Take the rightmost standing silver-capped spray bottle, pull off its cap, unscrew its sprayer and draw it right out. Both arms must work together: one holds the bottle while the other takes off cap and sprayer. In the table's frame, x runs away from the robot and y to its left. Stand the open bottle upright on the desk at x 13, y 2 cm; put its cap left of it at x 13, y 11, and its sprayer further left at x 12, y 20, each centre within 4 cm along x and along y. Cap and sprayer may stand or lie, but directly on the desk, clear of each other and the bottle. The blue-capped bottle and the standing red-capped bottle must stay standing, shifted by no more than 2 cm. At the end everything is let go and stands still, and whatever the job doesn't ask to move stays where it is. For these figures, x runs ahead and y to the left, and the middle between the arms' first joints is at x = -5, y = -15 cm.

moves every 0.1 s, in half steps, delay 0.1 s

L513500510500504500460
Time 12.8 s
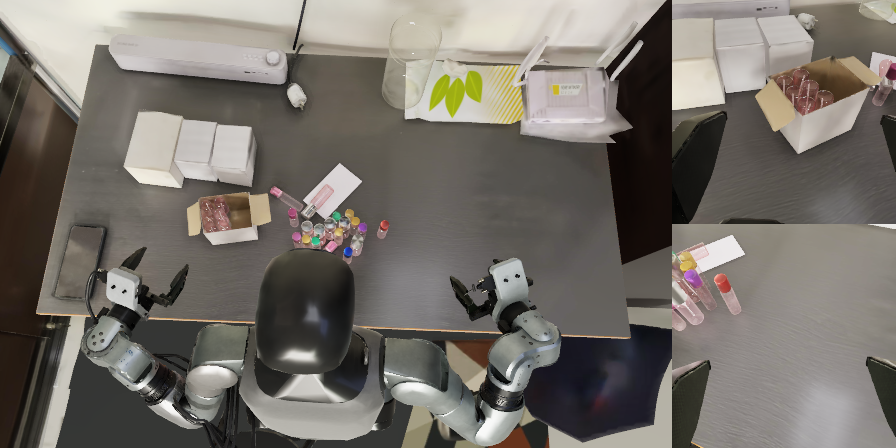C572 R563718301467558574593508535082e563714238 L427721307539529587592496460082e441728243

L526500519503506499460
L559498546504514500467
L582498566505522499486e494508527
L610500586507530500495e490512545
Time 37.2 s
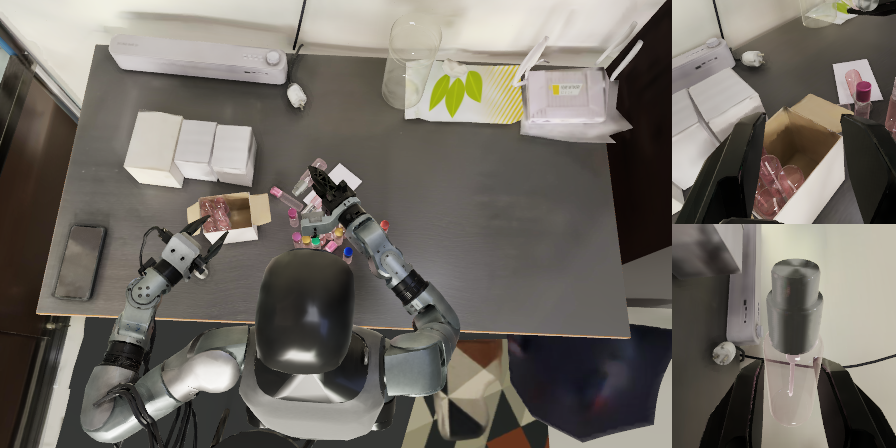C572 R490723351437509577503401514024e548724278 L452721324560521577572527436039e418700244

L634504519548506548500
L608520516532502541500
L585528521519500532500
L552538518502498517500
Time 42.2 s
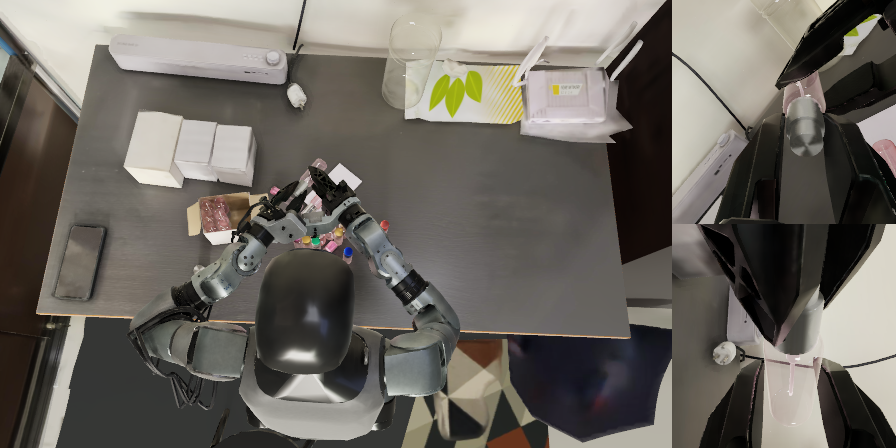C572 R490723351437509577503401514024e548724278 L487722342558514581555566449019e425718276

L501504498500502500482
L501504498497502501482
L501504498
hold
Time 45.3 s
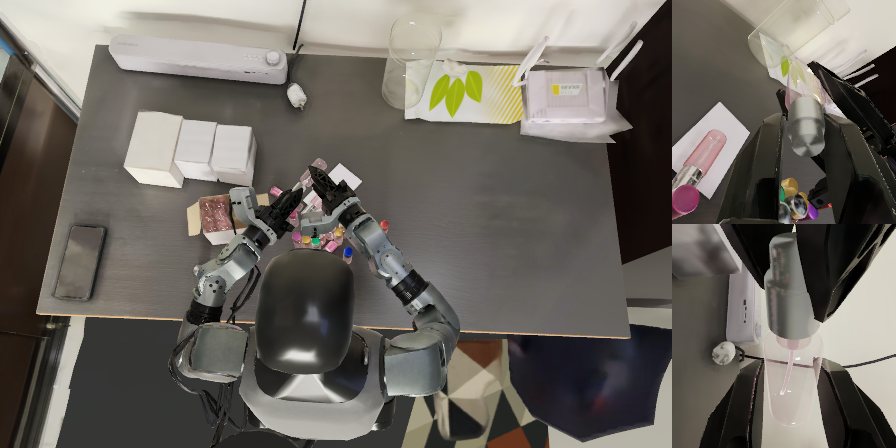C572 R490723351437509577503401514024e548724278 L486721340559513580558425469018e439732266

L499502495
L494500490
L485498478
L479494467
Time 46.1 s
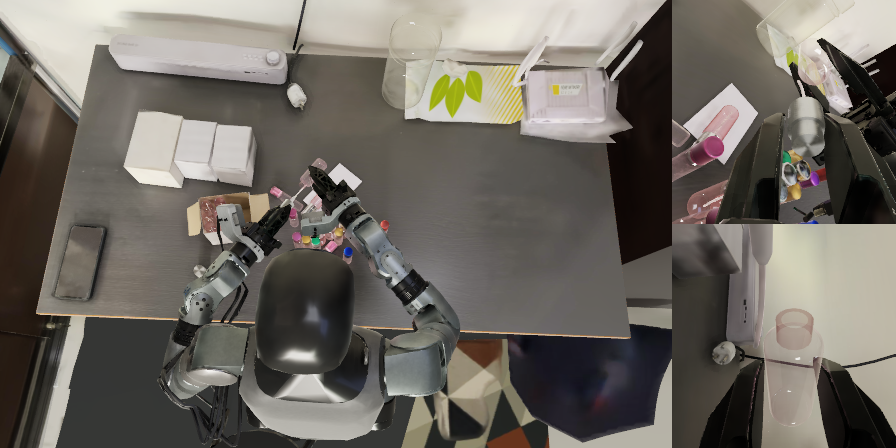C572 R490723351437509577503401514024e548724278 L479722331559516580558424472018e434728255

L410478472523494529490
L390482487529492542490
R492500491495492501490 L368490493532488553490
R480500482490484501490 L353498492532484557490
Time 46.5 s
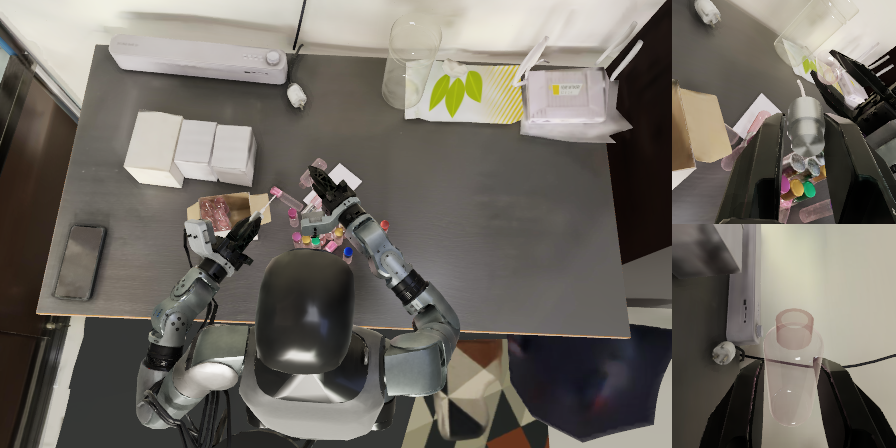C572 R490723351436509577503401514024e548724279 L464720325554515583570437466018e429720244

R457500459476464502490 L347512477527484557490
R442500444467450502490 L344520466525486556490
R425498425457436503490 L349534450518488554490
R417500416452430503490 L357544439512488551490
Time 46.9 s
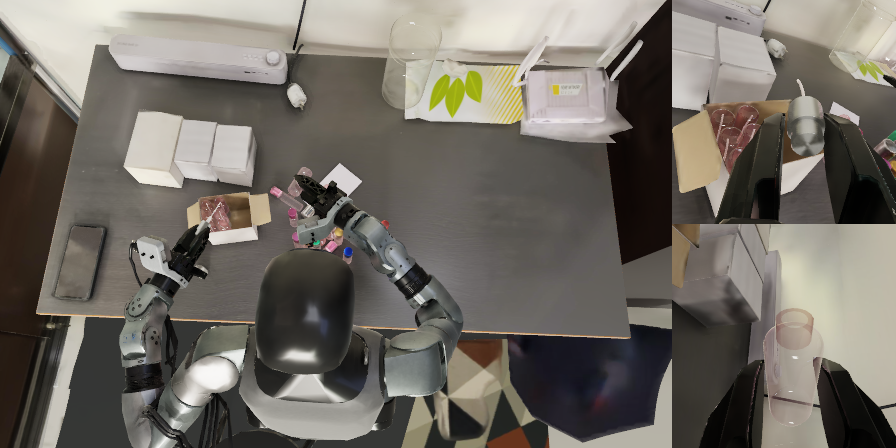C572 R481722343421518558499404528024e549722282 L439724320543517589587466465018e430714235

R416508410441432506490 L366556432508488546490
R415512403433438508490 L371564428505490544490
R421520404422458511490 L393580437500490537490
R430526409416474510490 L415594444497488529490
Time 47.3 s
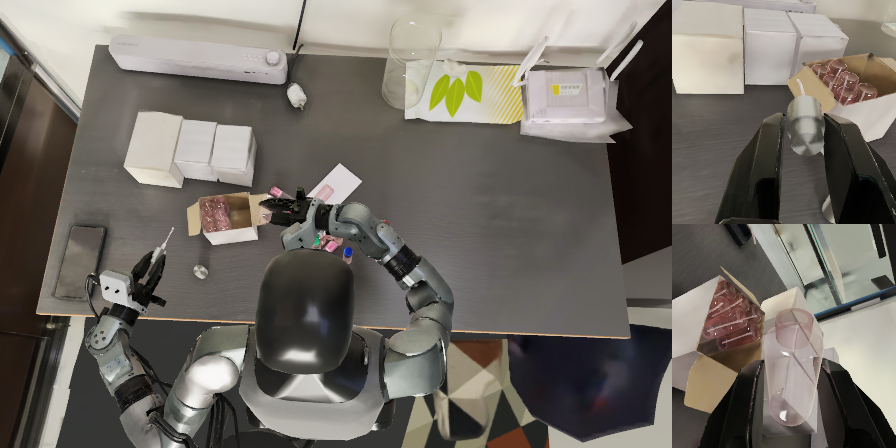C572 R464722325404526511485421559024e543720288 L415735309532521593595492469018e434716234

R445534423412500505490 L448600461495490518490
R456538431411516502490 L473602471490492510490
R466542439414528497490 L486586480490494506490
R468542443415532495490 L491572483493496505490
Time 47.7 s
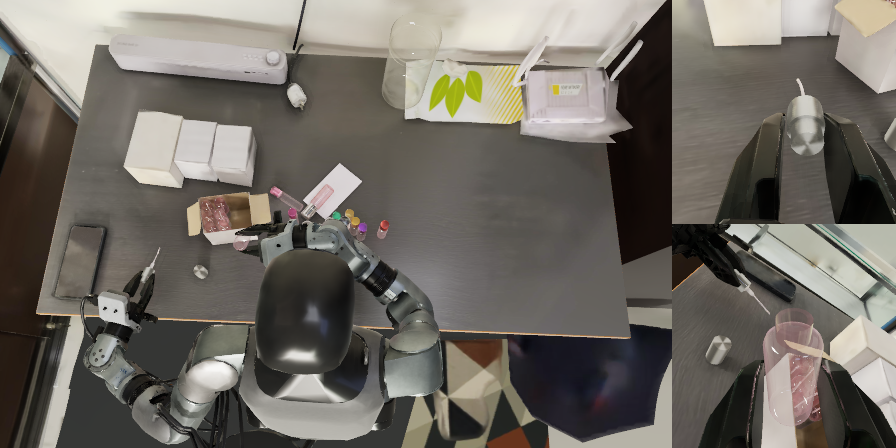C572 R455727314403525503491455589024e536725284 L409750305526524593596498474018e435722239

R473564450427530495490 L492550486495498504490
R478588455436526495490 L494538487495498504490
R486602469461514496490 L495520488495498504490
R490602478481504496490 L496508491
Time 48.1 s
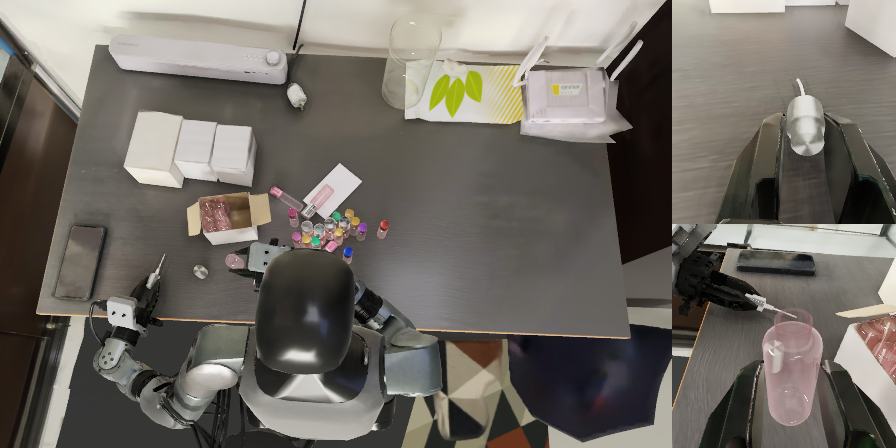C572 R451739307405530510509496600024e530730274 L409759304525526593597499475018e435725244

R493584484 L497502494
R495570485 L496502495
R495548485 L496500495
R493534484 L496500495
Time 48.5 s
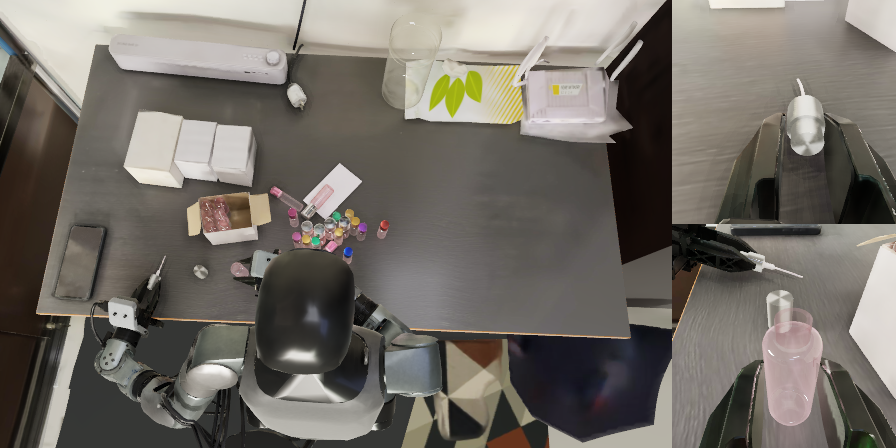C572 R451753307406532510511500599024e529731271 L409759304525526593597499475018e435725244

R493518484 L496500495
R493508484 L496502495
R494502487 L496500495
R492502486 L496500495
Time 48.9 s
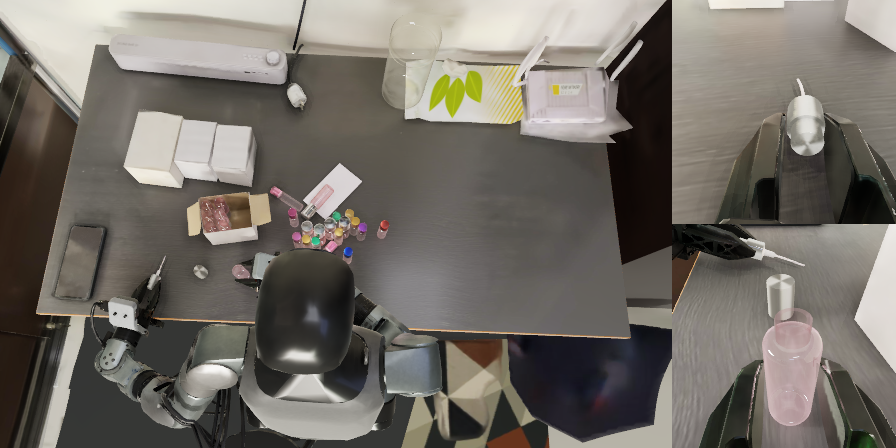C572 R451756306406531510511501599024e529731271 L409759304525526593597499475018e435725244

R494502487 L494502494
R494500487 L497500494
R494500487 L494500494
R494502487 L494500494
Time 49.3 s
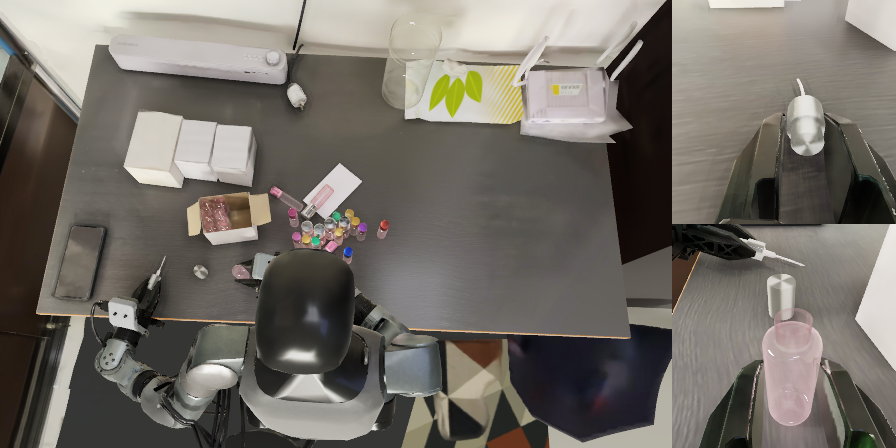C572 R451756306406531510511501599024e529731271 L409759304525526593597499475018e435725244

R494500487 L496500495
R494500487 L496500495
R494500487 L494500494
R494500487 L496500495
R494500487 L496500495
R495502488 L494500494
R498500492 L496500495
R499500495 L494500494
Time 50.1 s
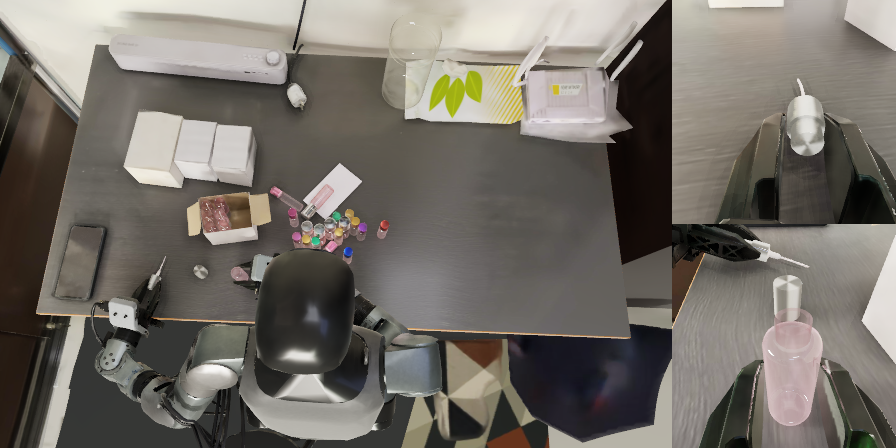C572 R450756305405531509510501599024e529731271 L409759303525526593597499475018e435725244

L494500494
L494500494
L493500496
L493500496
L493500496
L495498497
L495498497
L495498497
L494500494
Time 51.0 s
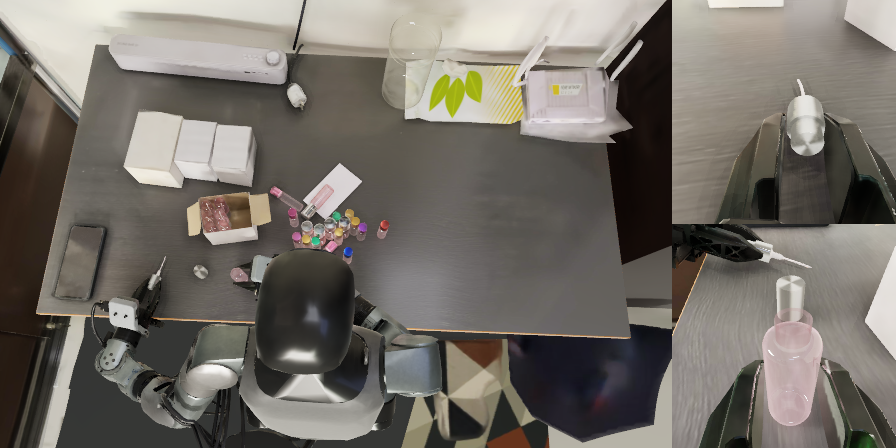C572 R450756305405531509510501600024e529731270 L409759303525526593597499475018e435725244

L494500494
R500500500500500500528 L494500494497500501530
R500500500500500500528 L493498496499500502530
R500500500500500500522 L493498496499500502523
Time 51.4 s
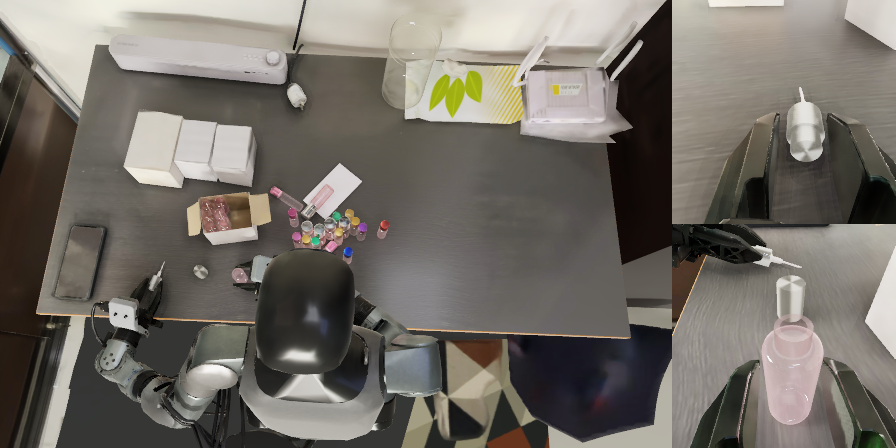C572 R450756305405531509510501600038e529731270 L409759303525526593597499475033e435725244

L493498496499500502505
L493496496
L492496498
L492496498
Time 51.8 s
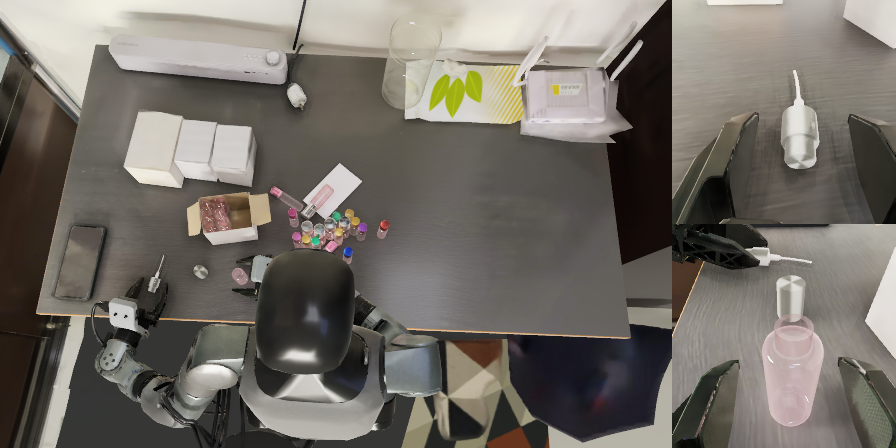C572 R450756305405531509510501600051e529731270 L409760303525527593597498474047e435725244

L492496498
L493496496
R502492501 L493488496
R504484500 L492480493
R512464500 L492460491
R521450500 L491442488
R524428502 L490422485
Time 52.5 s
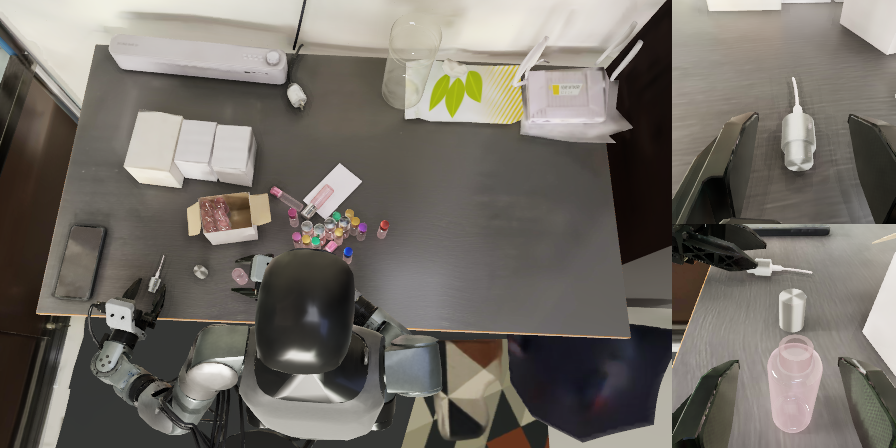C572 R451752304405530509509501600051e530731270 L409756302526528593596498474047e435723240

R527416502 L487408483
R527424502 L488412484
R525434501 L489420487
R518454501 L489442491
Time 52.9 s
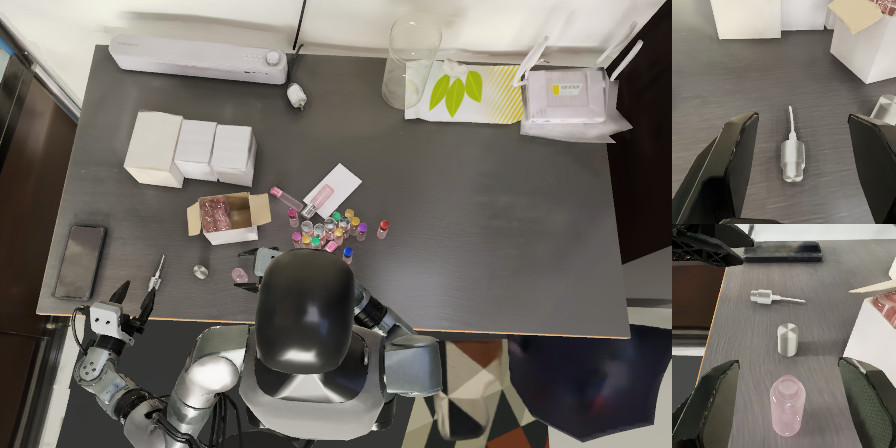C572 R455736304405530509510500600051e532731271 L408742298526528593596498474047e435715232

R513470501 L488456493
R509488501 L489474496
R506496501 L490484497
L490490497
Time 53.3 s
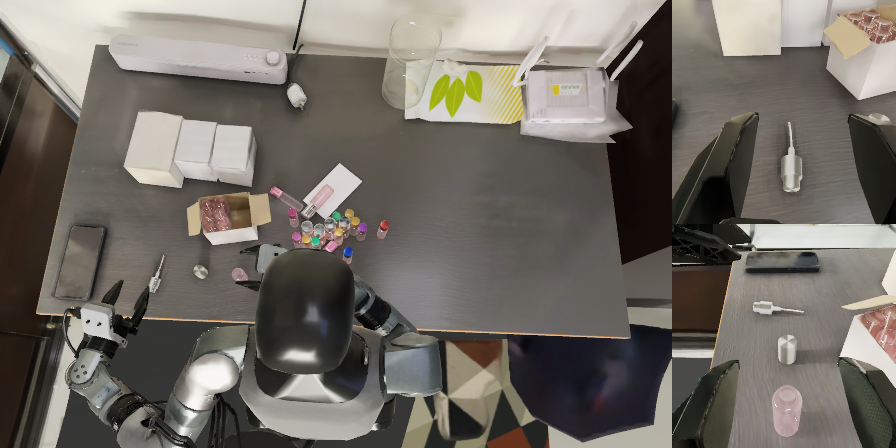C572 R456732304405530509510501600051e532731272 L408738297526526593596498474047e434713230

R503502502 L490492497
L490492497
L490492497
L490492497
L490492497
L490492497
L493494496
